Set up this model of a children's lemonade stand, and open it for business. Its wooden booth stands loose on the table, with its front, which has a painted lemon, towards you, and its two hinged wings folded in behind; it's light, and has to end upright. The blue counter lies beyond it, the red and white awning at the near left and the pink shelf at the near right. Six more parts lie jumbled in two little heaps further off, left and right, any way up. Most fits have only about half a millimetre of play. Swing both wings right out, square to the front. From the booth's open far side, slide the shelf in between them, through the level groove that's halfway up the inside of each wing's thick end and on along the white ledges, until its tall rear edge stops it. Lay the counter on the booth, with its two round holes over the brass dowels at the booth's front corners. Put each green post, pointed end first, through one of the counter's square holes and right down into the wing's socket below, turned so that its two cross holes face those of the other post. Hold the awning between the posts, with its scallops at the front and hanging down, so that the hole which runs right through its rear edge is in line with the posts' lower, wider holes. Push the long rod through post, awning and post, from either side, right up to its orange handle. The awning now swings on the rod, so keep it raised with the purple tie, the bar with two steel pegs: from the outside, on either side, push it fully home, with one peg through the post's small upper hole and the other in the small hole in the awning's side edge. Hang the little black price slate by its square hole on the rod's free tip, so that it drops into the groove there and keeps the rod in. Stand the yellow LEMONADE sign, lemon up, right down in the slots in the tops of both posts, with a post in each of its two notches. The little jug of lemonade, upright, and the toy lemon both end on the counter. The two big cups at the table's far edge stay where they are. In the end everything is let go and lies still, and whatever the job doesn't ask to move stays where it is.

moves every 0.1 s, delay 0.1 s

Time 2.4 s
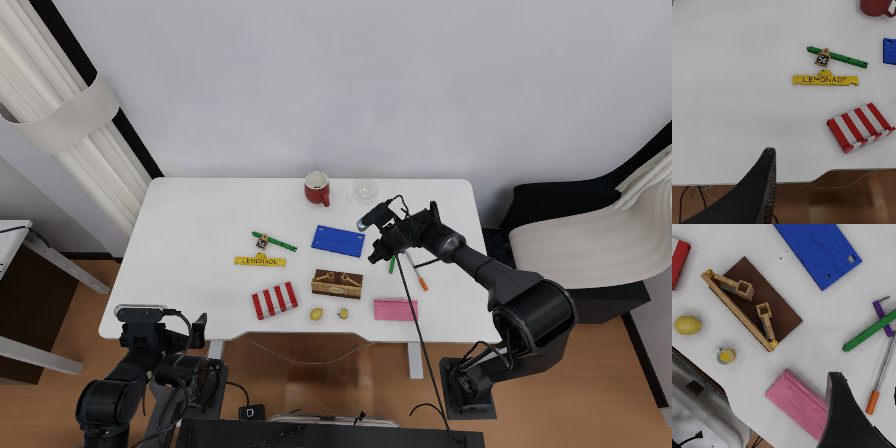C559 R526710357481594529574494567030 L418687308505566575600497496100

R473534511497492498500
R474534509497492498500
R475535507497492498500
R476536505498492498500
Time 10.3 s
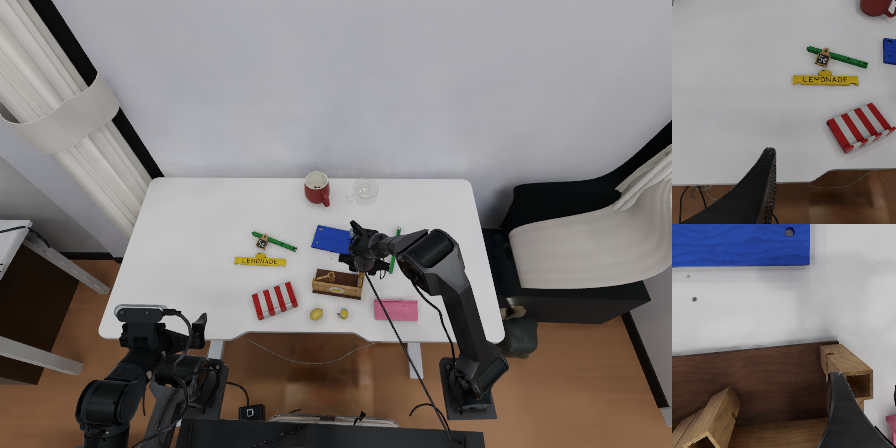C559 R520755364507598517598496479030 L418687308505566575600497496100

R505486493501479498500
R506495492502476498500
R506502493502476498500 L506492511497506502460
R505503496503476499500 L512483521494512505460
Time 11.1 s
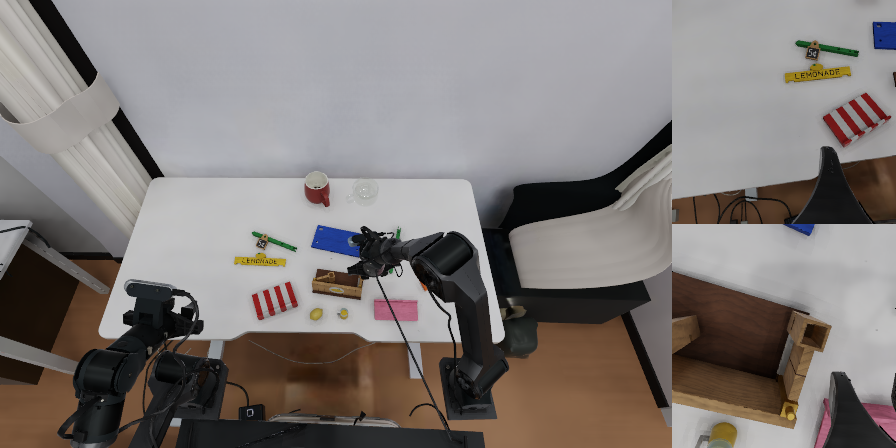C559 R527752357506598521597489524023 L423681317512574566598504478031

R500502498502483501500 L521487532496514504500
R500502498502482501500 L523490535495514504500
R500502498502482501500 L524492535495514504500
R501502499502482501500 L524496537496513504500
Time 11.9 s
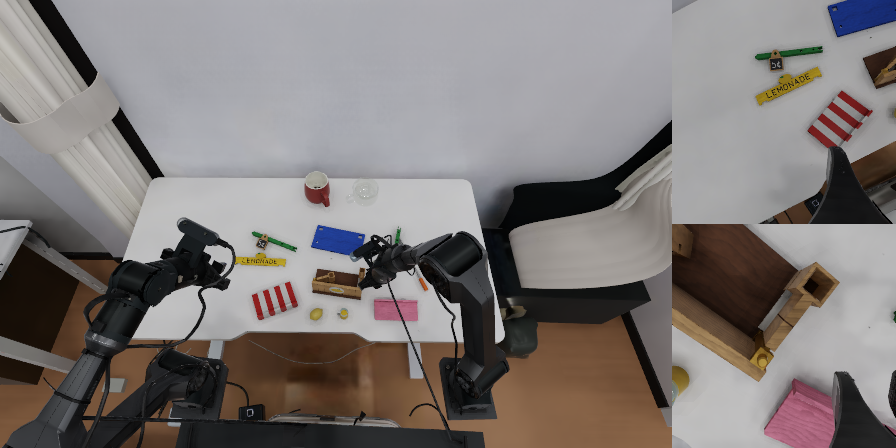C559 R531754354501597523583487553023 L437680337520584550587509451030

R497501501502488502500 L534510534496513503500
R496500501502492502500 L524506524498509502500
R496500501502491502500 L524509522498509501500
R496501501502490502500 L527513523497510502500
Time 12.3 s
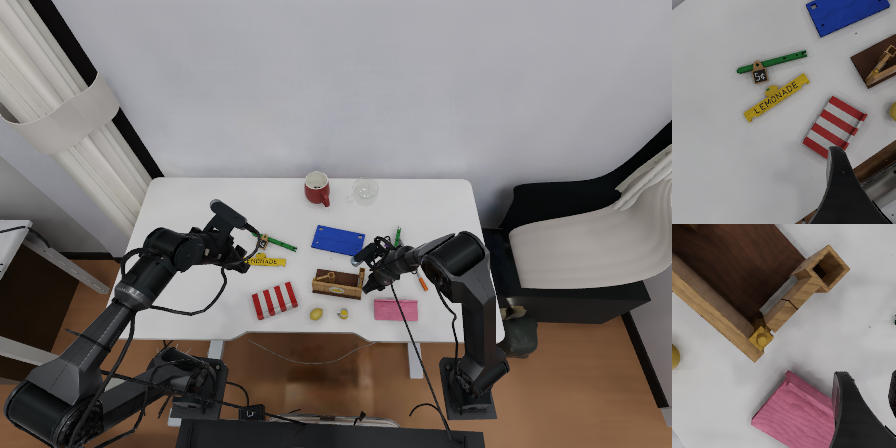C559 R532755353500597523578486561023 L445684345521588543580510441030

R497501500502489502500 L533516527497512502500
R496500501502492502500 L525511520498508501500
R496500501502492502500 L525513518498508501500
R497500501502491502500 L528517519498509501500
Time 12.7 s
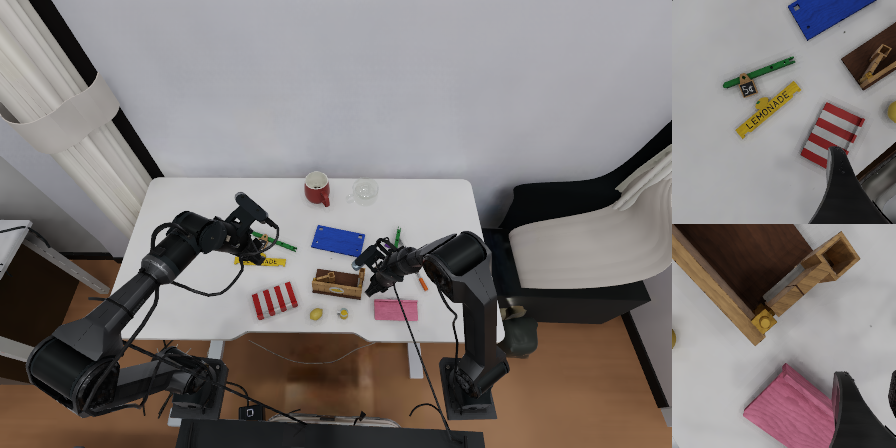C559 R533755352498597523572485568023 L454690352522591536572509432030

R498501500502490502500 L533522522497511502500
R496501501502492503500 L525516516499508501500
R496500501502492503500 L525517515499507501500
R496500500502491502500 L527520515498508501500
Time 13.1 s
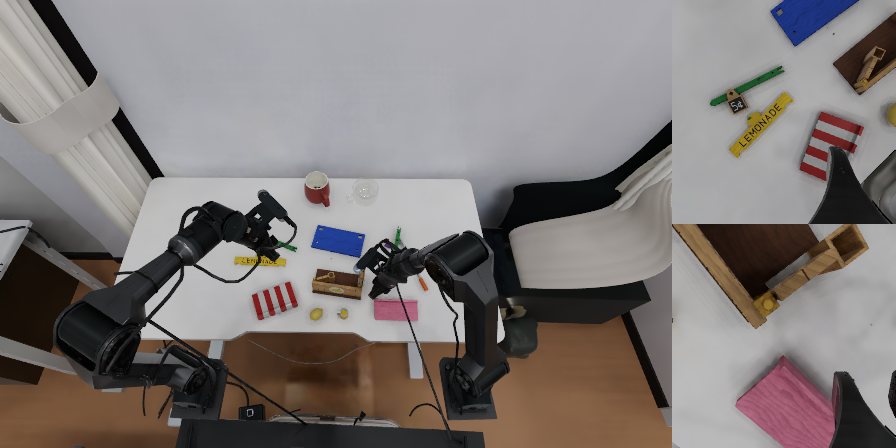C559 R534755352497597524567485572023 L461696356522593531566509425030

R497501500502490502500 L532526517497510501500
R496500500501492502500 L524519512498507501500
R496500500501492503500 L524520510499507500500
R497501500501491503500 L526524510498508501500
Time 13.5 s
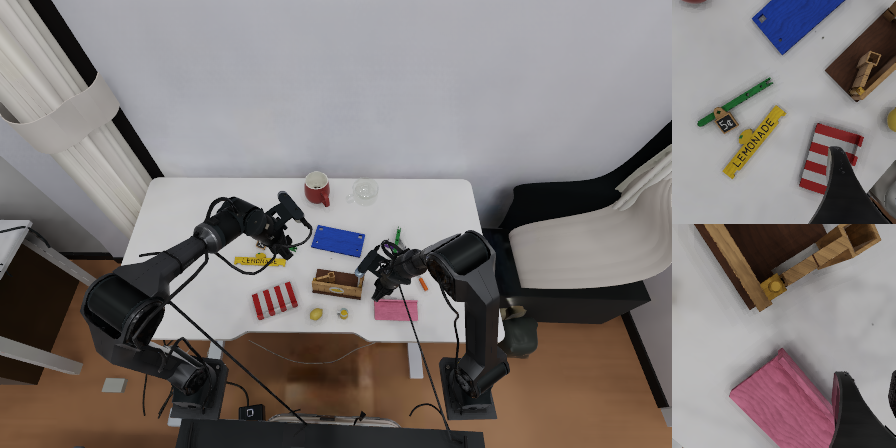C559 R535756351495597523559484579023 L469705360522594525559508419030

R497501499501491503500 L530530512498509501500
R496501501502494503500 L523522508498507501500
R496500501502494503500 L523523507499507501500
R496500500502493503500 L525526506498507501500
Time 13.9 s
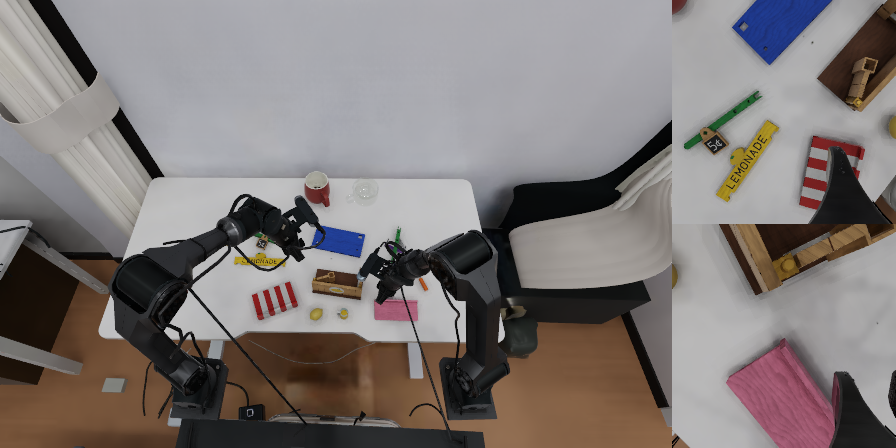C559 R536756350493597523554484583023 L474713362521596520552506415030

R497501499502491503500 L529533507498509501500
R496500500502493503500 L522524505499506500500
R497501499502490503500 L521524503499506500500
R499501497502487502500 L523528502498507501500
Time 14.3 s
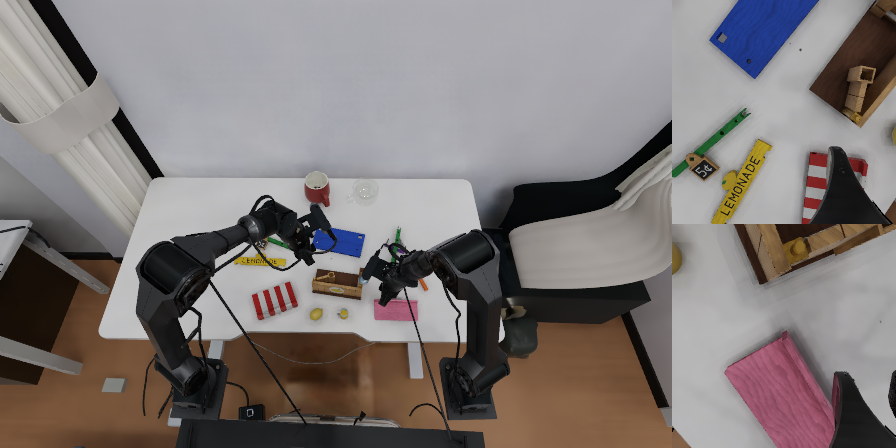C559 R537757349491597523548484586023 L481723363520597516545505411030

R501502496502484502500 L526535502498508501500
R499502498502487503500 L520526500498506501500
R499502497502487503500 L519526499499506500500
R500503496502486503500 L520529498498507501500
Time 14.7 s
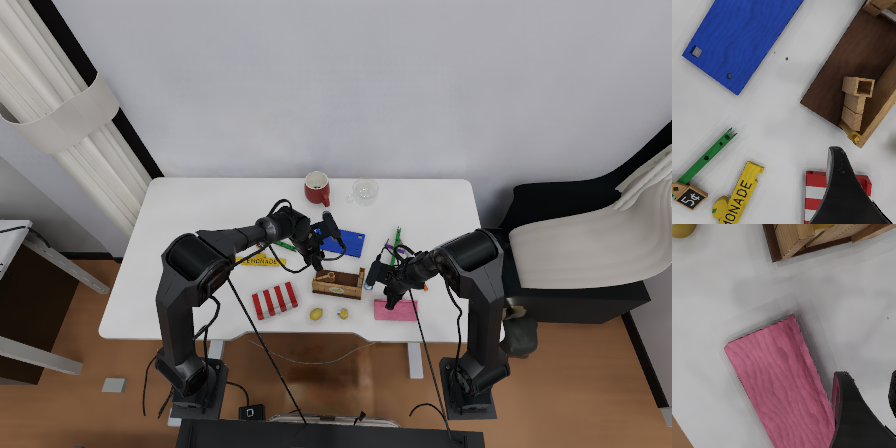C559 R539758347488597522536484592023 L486733363518598511539503408030

R502504494502484503500 L523536498498508501500
R499503496502488503500 L518526498499506501500
R499503496502489503500 L516524497499505500500
R499503497501491504500 L515523496499505500500
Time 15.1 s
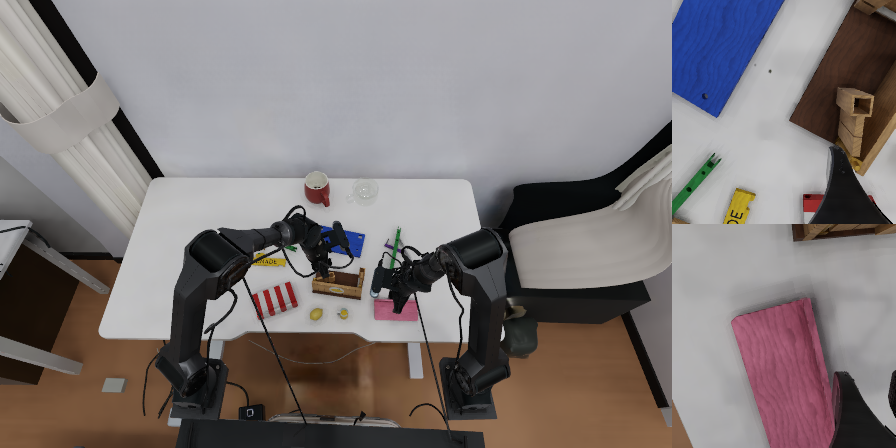C559 R541758345484596521521483596023 L491744362516598507531502405030

R500504496501492504500 L514524496499505500500
R499504496501492503500 L513522496499504500500
R498504496501493503500 L512517497499504500500
R498503497501494503500 L511514498500503500500
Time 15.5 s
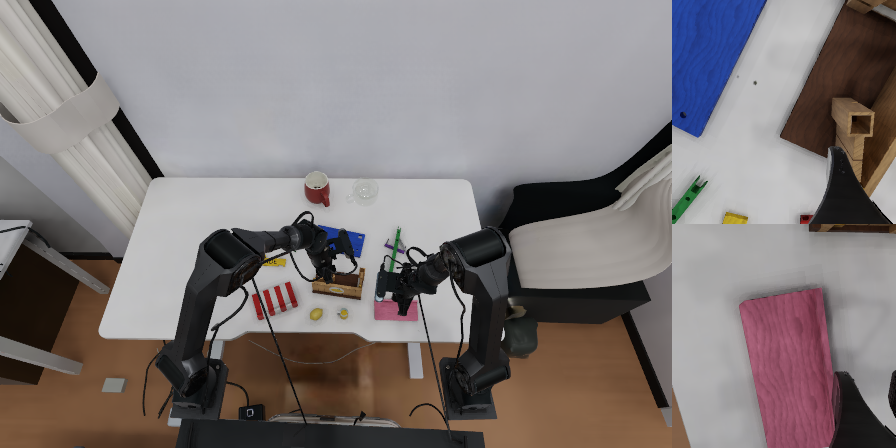C559 R542759344481596520514482597023 L493750361515599504527500404030

R497503498500496503500 L509509498
R499504498500495503500 L507505499
R500505496500494503500 L506502500
R501505494500493503500 L505501500
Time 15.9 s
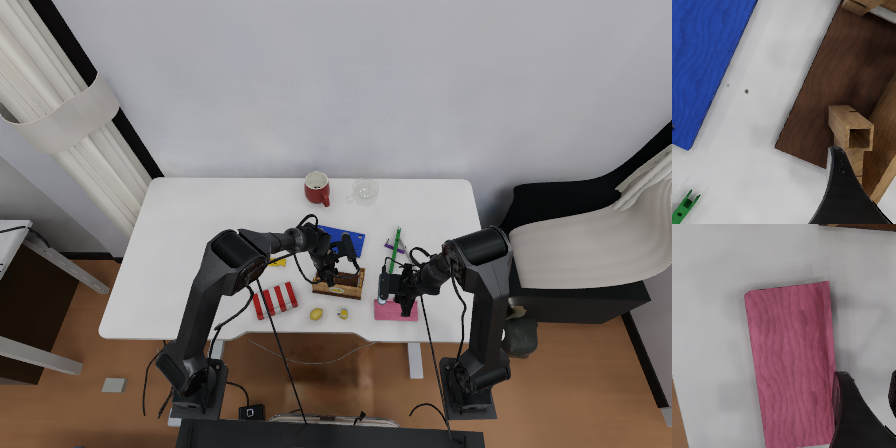C559 R544759343479596520510482598023 L494752360515599504526500403030

R501505494501492504500 L505501500
R501505494501491504500 L504501500
R498504496501493503500 L503500500
R496503498500496503500 L502500500
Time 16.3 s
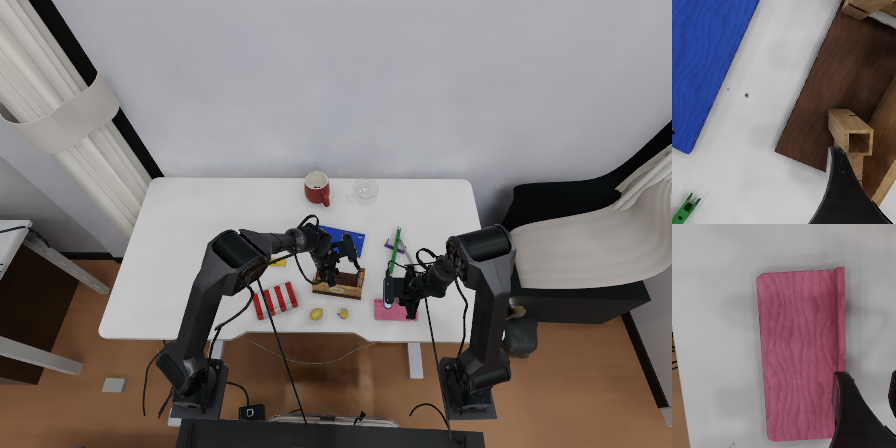C559 R546760342477595519504482598023 L495753360515599504526500403030

R495502499500498503500
R495502499
R495502499
R495502500
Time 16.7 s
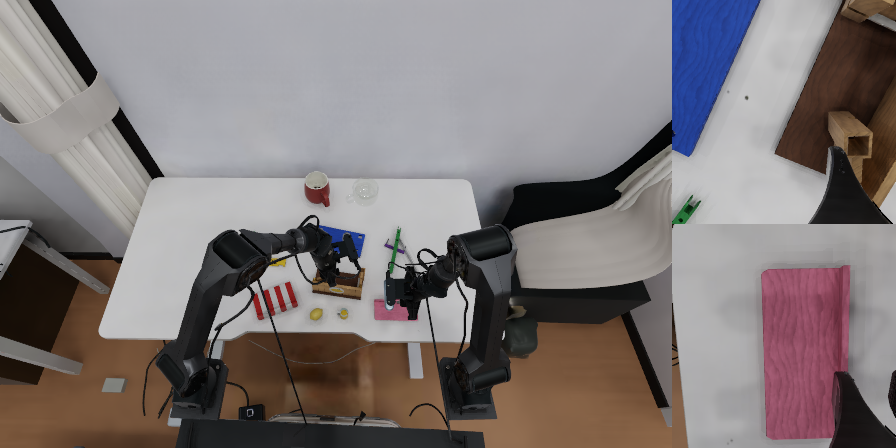C559 R545760342476595518502482598023 L495753360515599505525501403030

R496501500
R498500500
hold
hold
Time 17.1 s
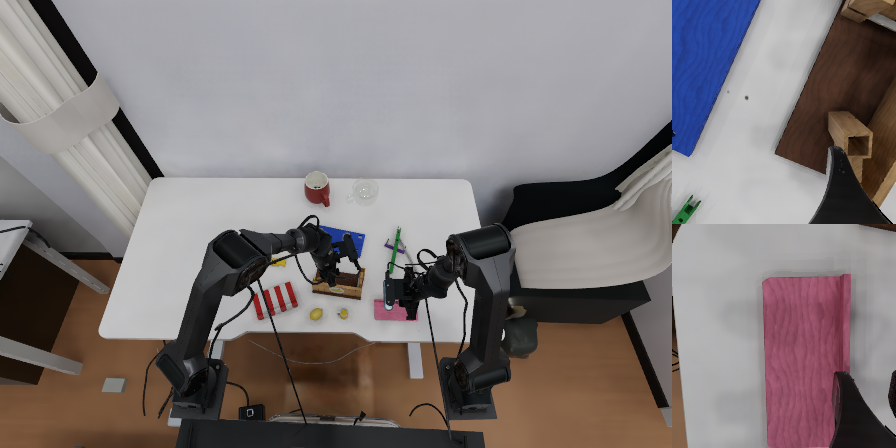C559 R544760342474595519502481598023 L495753360515599505525501403030

hold
R495514503 L499512500
R491527505 L497524500499499499500
R491526507 L497526500
R491518509 L497521501
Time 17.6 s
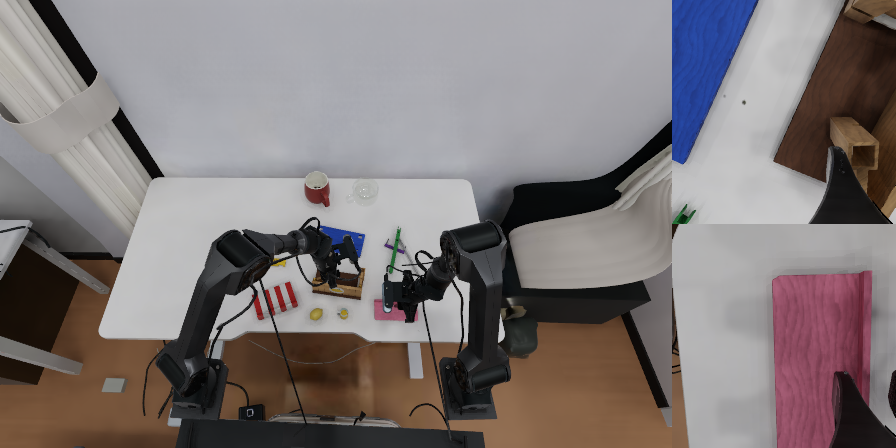C559 R543767341474595516503484599023 L496758360516599504526500403030

R494509508 L496512500499499500490
R495506507 L496506501500500501490
R496502506 L495502505500492500495
R497500505 L494501508500484500500
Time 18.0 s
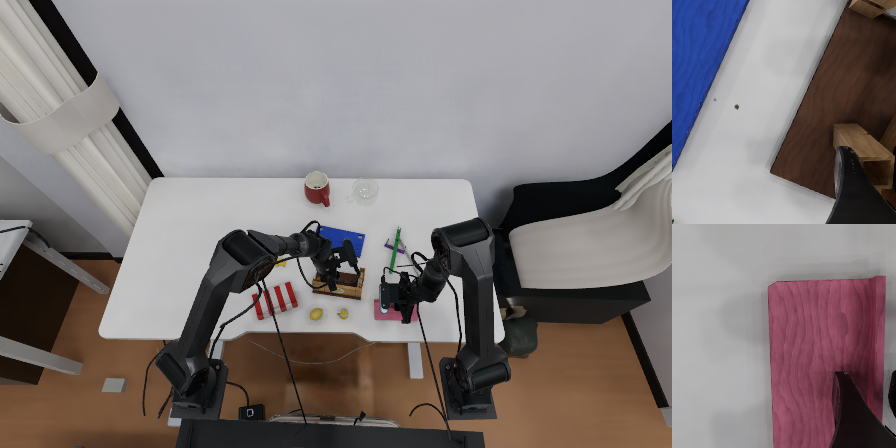C559 R542770342474595517503483599023 L496761360517599504527499404021

R497499505 L492501511499478500500
R497499505 L491501512500476501500
R497499505502500500477 L490500513500475501500
R498500504502500500477 L489500513500475501500
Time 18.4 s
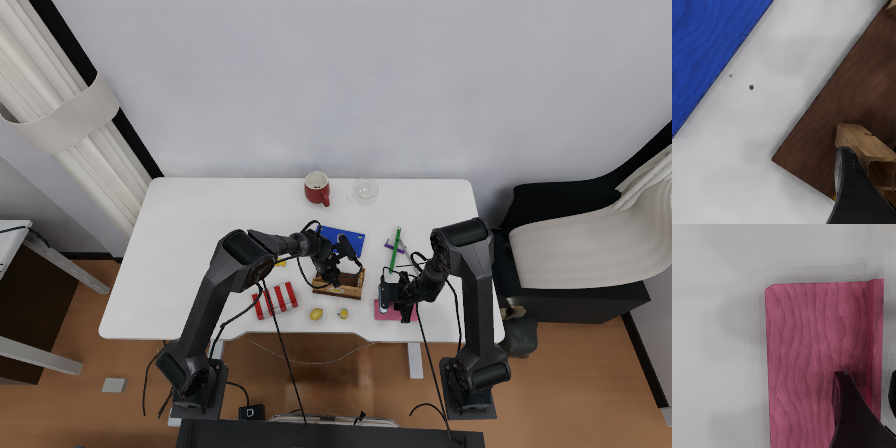C559 R542770343474595518503483598009 L494761363515599508550499414021

R499500502501500500491 L488500511499476501500
L487501510499476501500
L486501509499476501500
L485501508499475502500
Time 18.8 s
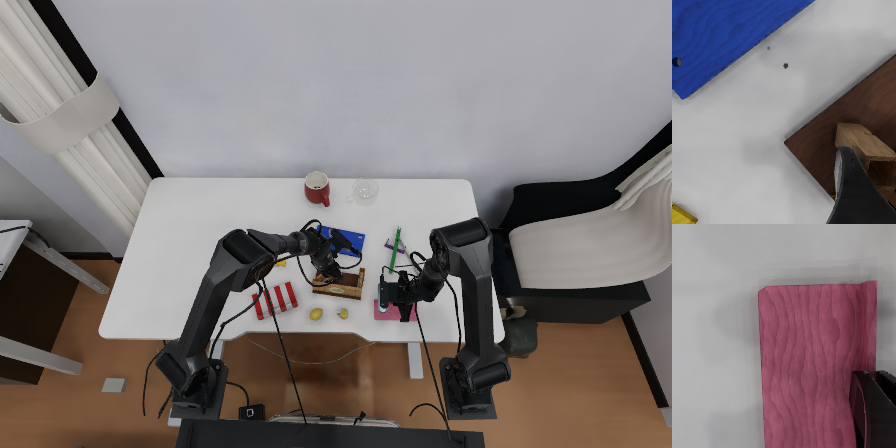C559 R542770343474595519503482598004 L492761366512599511572499430021

L484501508499475502500
L484501507499476502500
L483500506499476502500
L482500505499476502500
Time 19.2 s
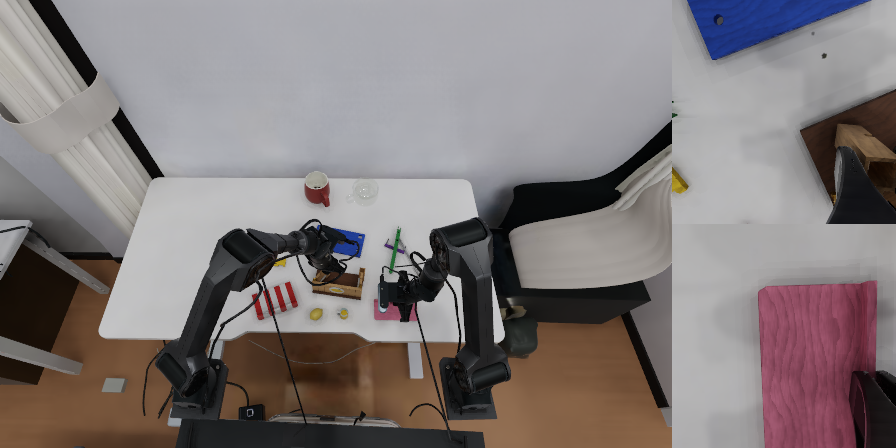C559 R542770343474595519503482598004 L490761368509599515589499455021

L482500504499477502500
L482501503499478502500
L484500502498483502500
L483500501498483502500
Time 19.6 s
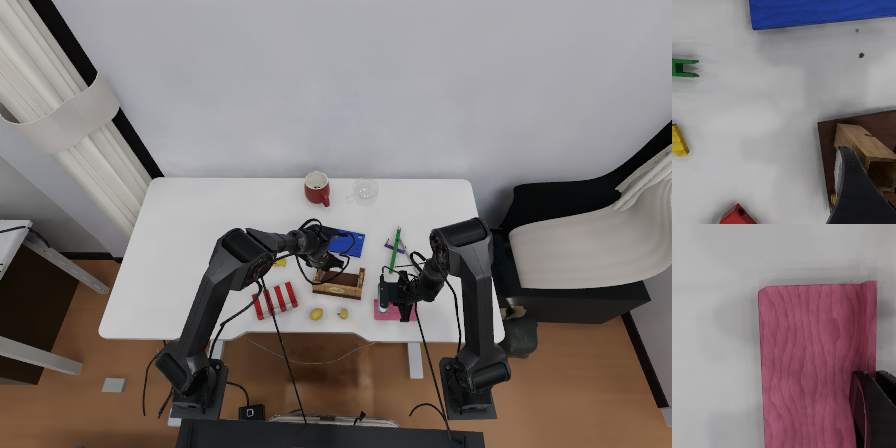C559 R542770343474595519503482598004 L487761369506598516597498474021

L482500500498482503500
L484499500499484503500
L487499500499490503500
L489499500499495502500
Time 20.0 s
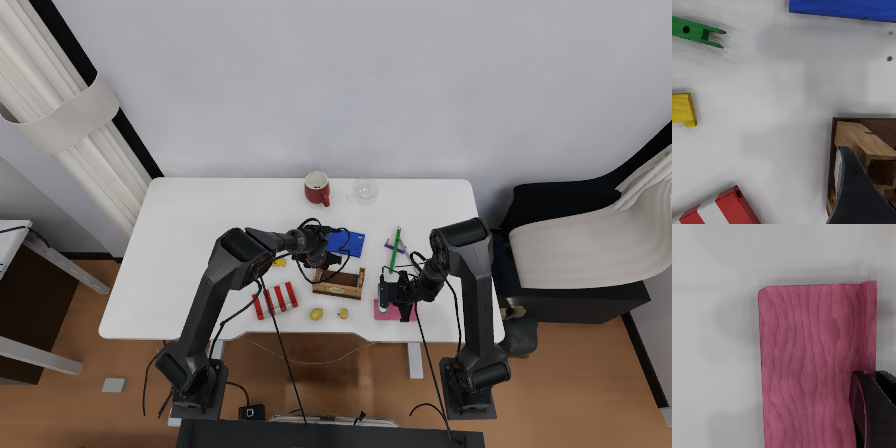C559 R542770343474595519503482598004 L485761370503599516599499490021

L490499499499498502500
L491499499
L491499499
L493499499
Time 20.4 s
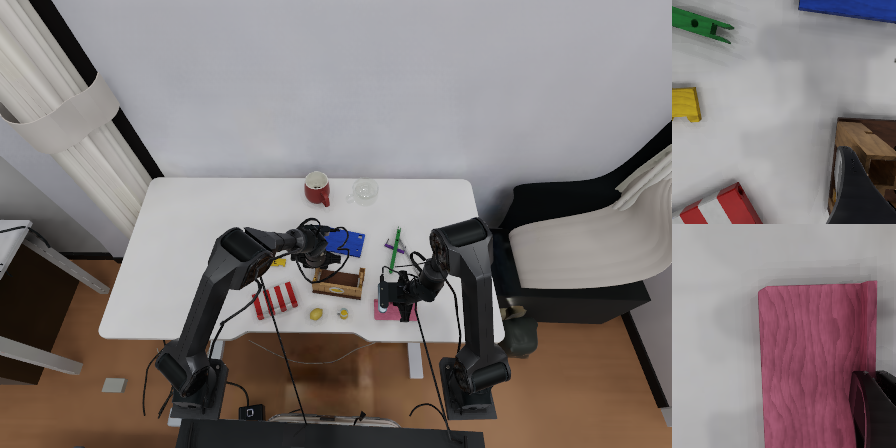C559 R542770343474595519503482598004 L484761370503599516600499491021

L494499499
L495499499
L497499499
L498499499
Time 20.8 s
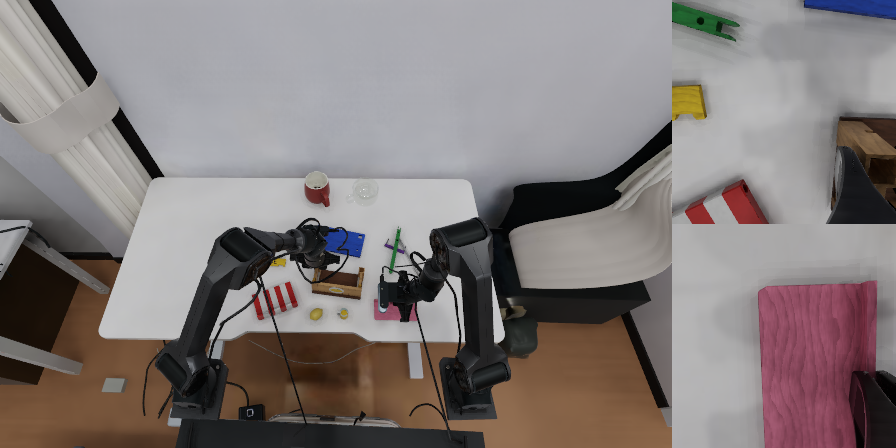C559 R542770343474595519503482598004 L483761369502599516600500491021

hold
hold
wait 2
R502486499 L500500501500500500509
R503472499499501499497 L501500501500500500509
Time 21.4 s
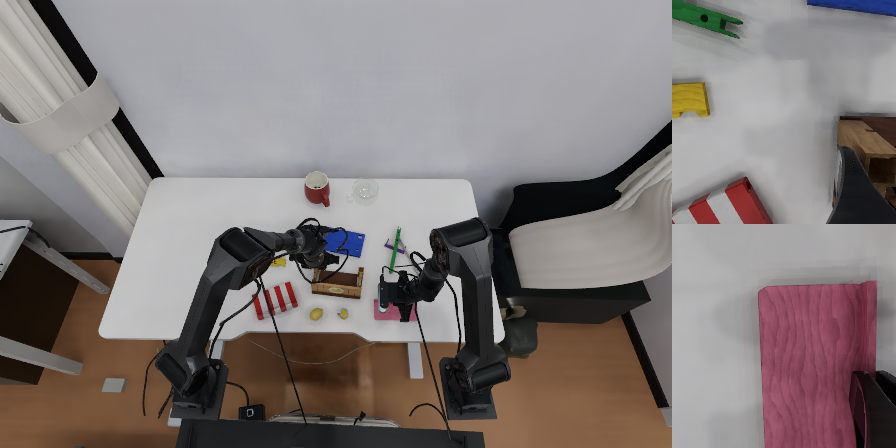C559 R542770343474595519503481598004 L483761369501599515600501491025

R503469504502499495497 L501490500500500500505
R504473508504496491497 L501479499
R505480509505495489497 L489473501
R506482510505496489497 L477472503500501498500
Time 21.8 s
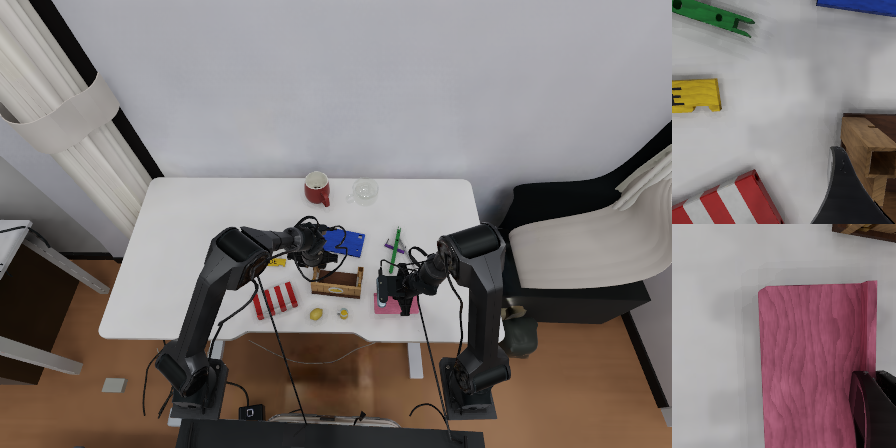C559 R542760346480596522496477597004 L480755369500599515600501491029

R505484511505497491497 L475478504
R505486519504499491497 L469488505
R505487527502501490497 L466495505
R506487534502502489497 L464498505
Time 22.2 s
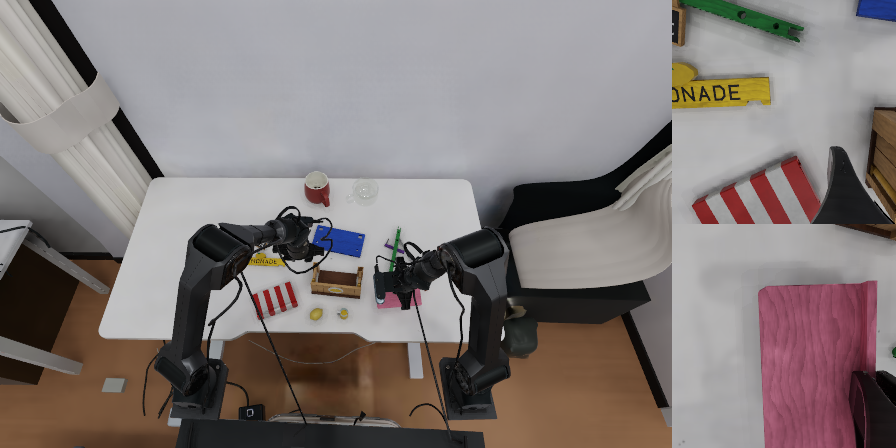C559 R542756354489596526492473596004 L467751370499599513600502492029

R505490524500502492497 L478498506502501498500
R506491524498504495497 L478498508503501498500
R507491528496505496497 L475497509503501498500
R507489535496506497497 L468497510503502498500
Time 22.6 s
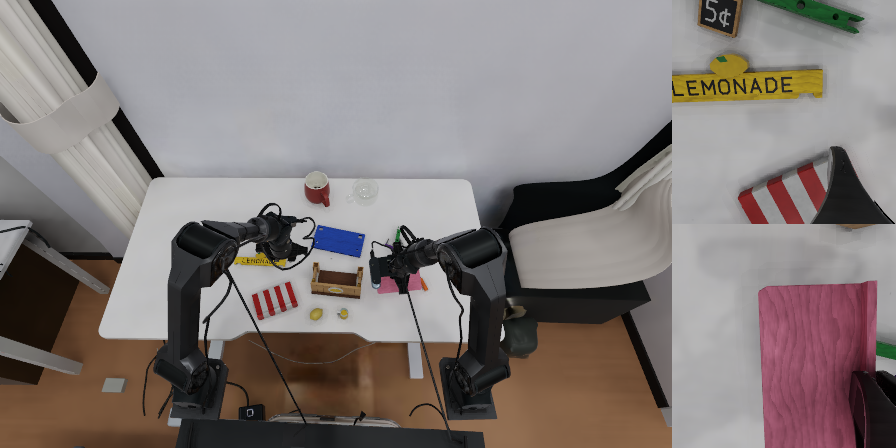C559 R542753362495596526493473596004 L458750371499599513600502492029

R508492525496505498497 L477498509503502498500
R506493522494505502497 L476498509503501497500
R504493524492505506497 L473498509503501497500
R502491530490506510497 L467498510503501498500
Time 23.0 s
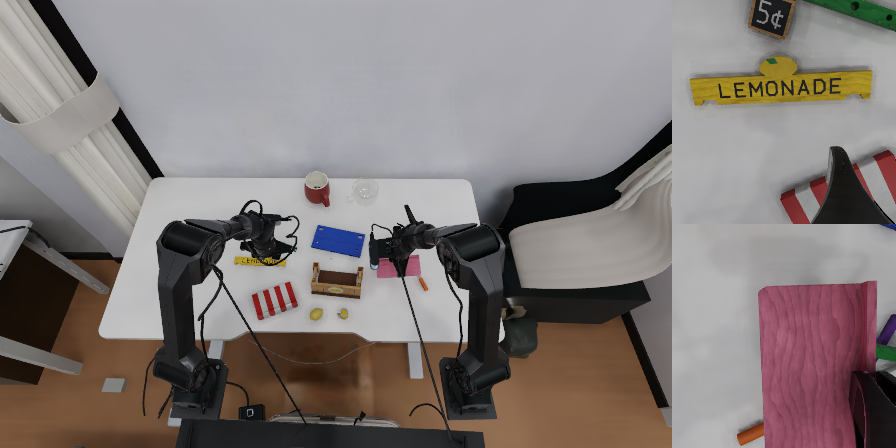C559 R543751373495597523498477597004 L447750372499599512600502491029

R502493520492504508497 L477498509503501498500
R491498517492503509497 L491498508503501498500
R480502518492503511497 L503498507503501498500
R476503520492503512497 L506498507503501498500
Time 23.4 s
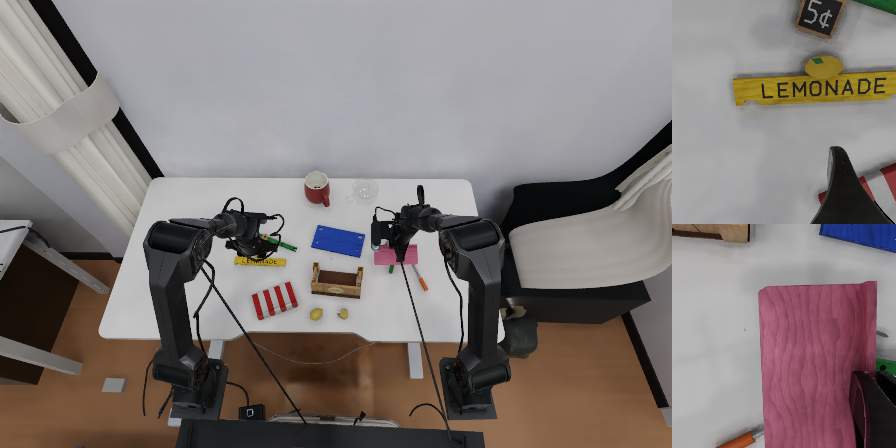C559 R540750382485598516504485599004 L439750373499599512600502491029

R471506514493503510497 L506498507504501498500
R467509509494503508497 L506498507504501498500
R463511506494502506497 L505499505503500498500
R470508502495502505497 L504500503
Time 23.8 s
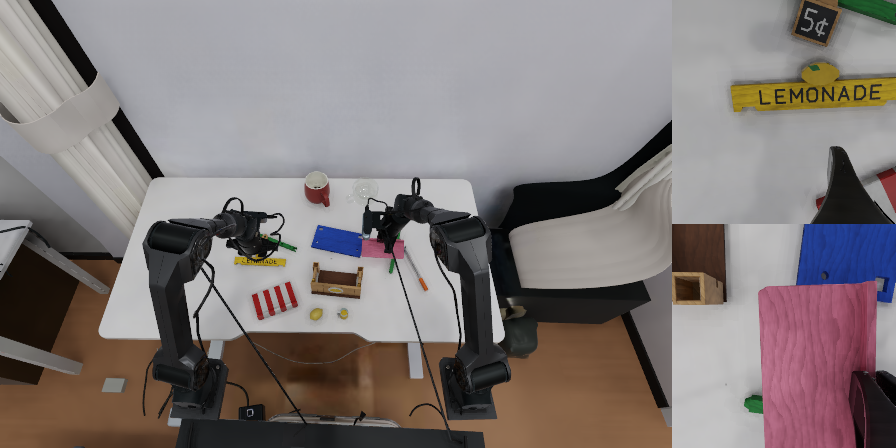C559 R530754387477597511508490599004 L440750374501599515600500491029

R469508500496502503497 L503500501
R467510500496503502497
R462513501496503501497
R473509499497502500497
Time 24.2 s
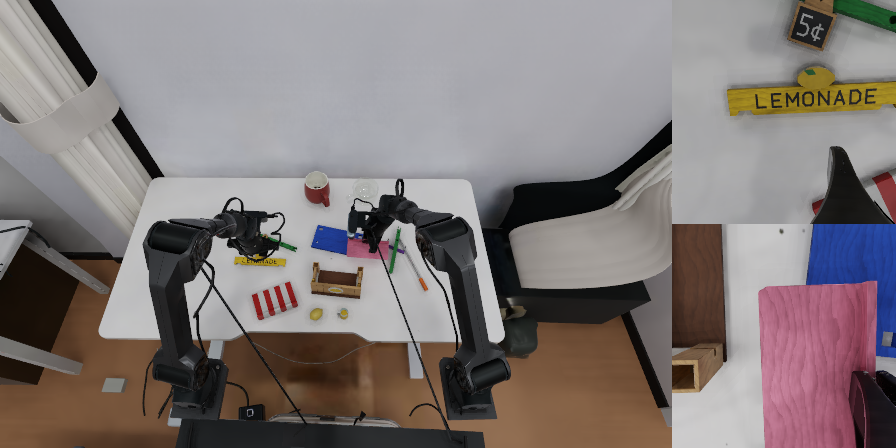C559 R517759388474596509510494599004 L440749375501599515600500491029

R475508498497502500497
R475508499497501500497
R475509501497502500497
R478508500497501500497
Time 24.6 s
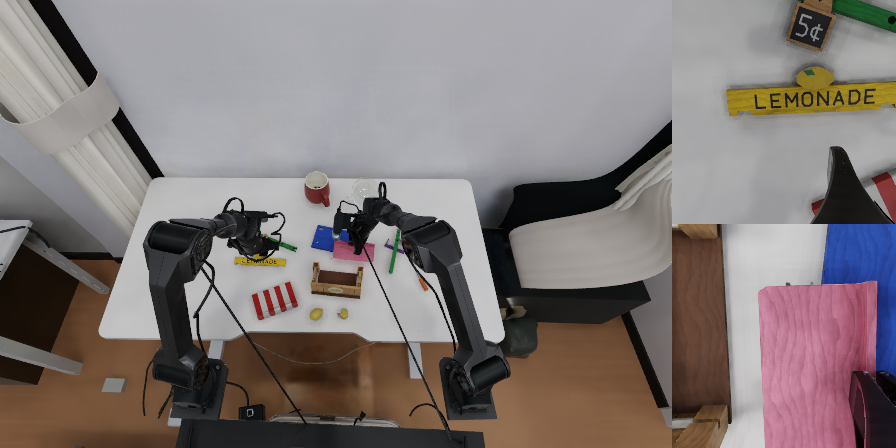C559 R510763389474596507511495599004 L441749375501599515600500491029

R483505499497501499497
R488502495
R492500493
R494499492499501500497
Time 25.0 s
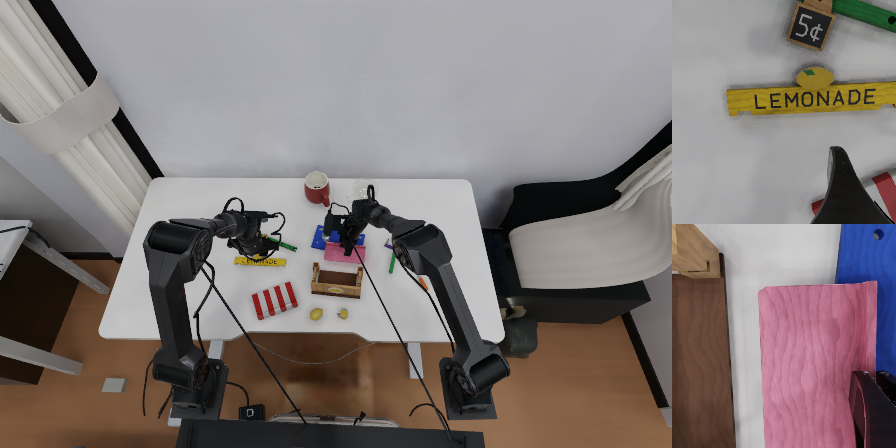C559 R504765388474596506512497599004 L441749375501599515600500491029

R495499492
R496500492
R495498494
R495497495
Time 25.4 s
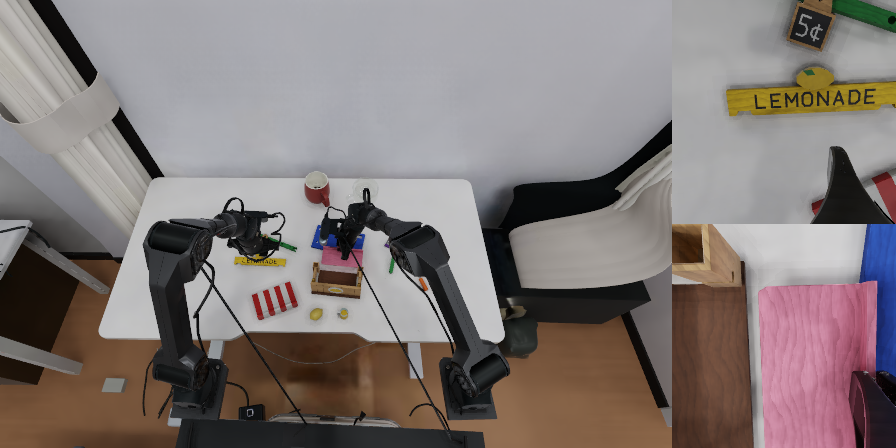C559 R502766385475597504511499599004 L441749375501599515600500491029

R496497496
R498496499
R500494501
R501494502
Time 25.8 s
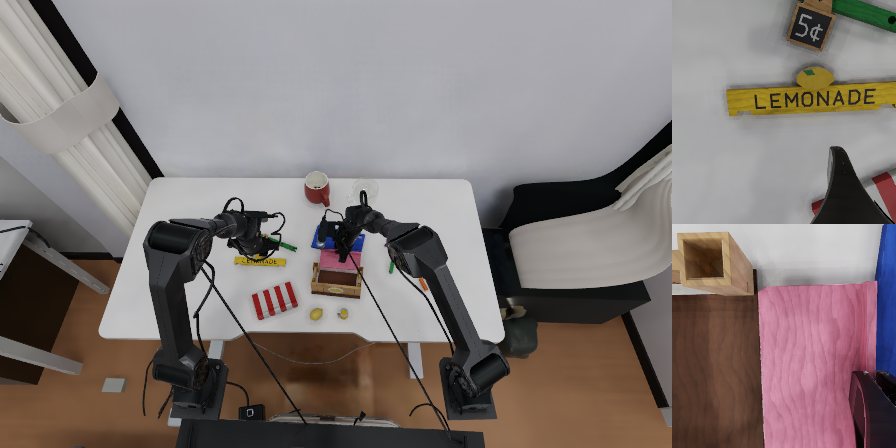C559 R501767384475597504511499599004 L441749375501599515600500491029

R501494502
R501494502
R501494502
R500496502
R500498501
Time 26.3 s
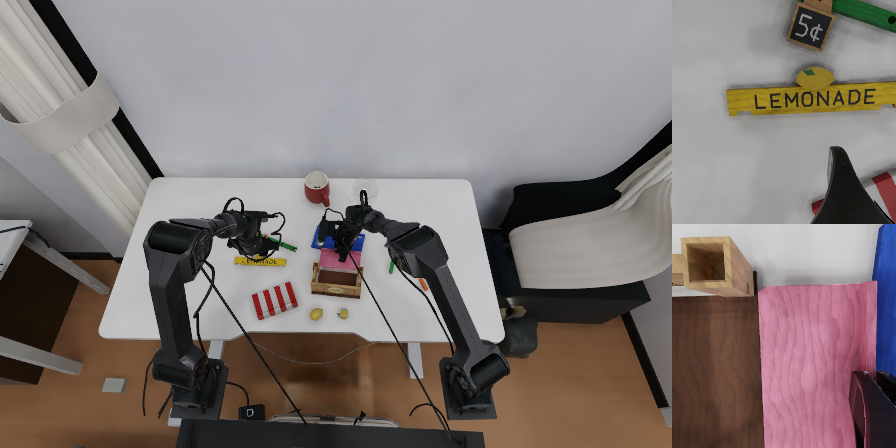C559 R501765384475597505512498599004 L441749375501599515600500491029

hold
hold
R500500498
R499501497
R499501498
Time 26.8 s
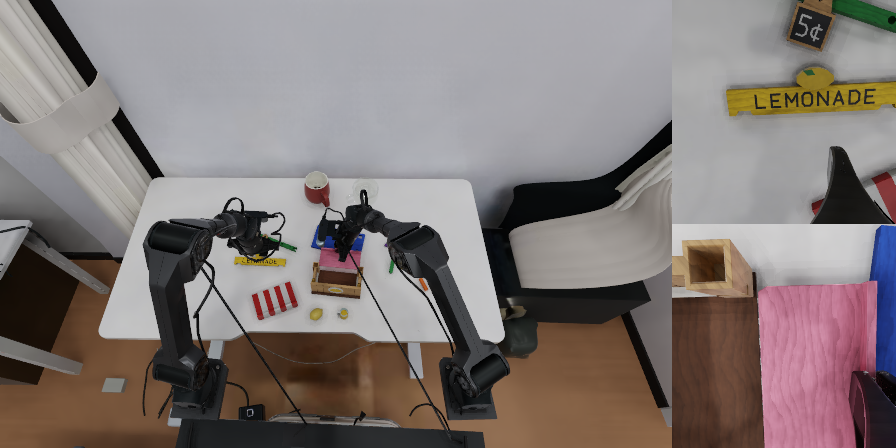C559 R501765384475597505512498599004 L441749375501599515600500491029

hold
R499500498
R499499498
R499499498
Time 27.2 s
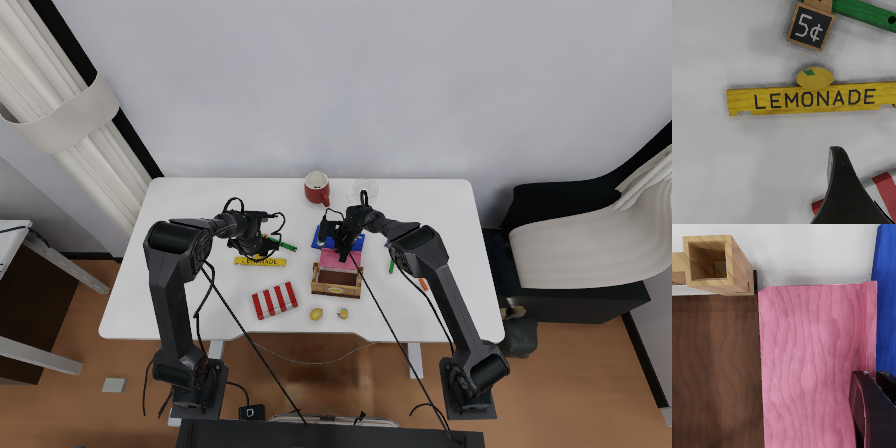C559 R501765384475597505512498599004 L441749375501599515600500491029

hold
R498500498
R498500497
R498501497
